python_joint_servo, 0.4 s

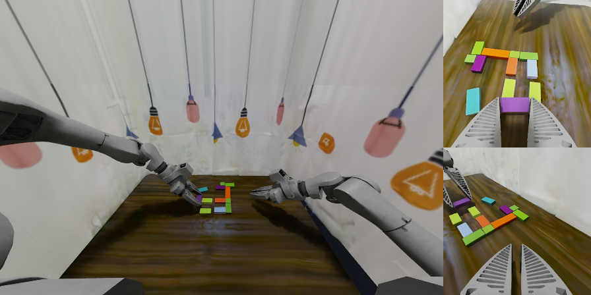R joints -79 -49 3 -128 29 -54 35, 363 -149 69, 51 57 -64, 75 -66 0, 15. L joints -47 52 154 -98 -64 -1 -37, 346 141 51, 6 -57 -82, -99 -10 0, 57. Base. Camera -122 25 585, 89 -1 -45, 0 -100 1
right.servo_j([-1.370, -0.857, 0.053, -2.238, 0.514, -0.946, 0.615])
right.gripper.move(0.015)
left.servo_j([-0.825, 0.909, 2.684, -1.711, -1.114, -0.020, -0.640])
left.gripper.move(0.057)
base.move(0.000, 0.000, 0.000)

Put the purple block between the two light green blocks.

right.gripper.move(0.016)
left.servo_j([-0.810, 0.905, 2.685, -1.683, -1.083, -0.058, -0.674])
left.gripper.move(0.047)
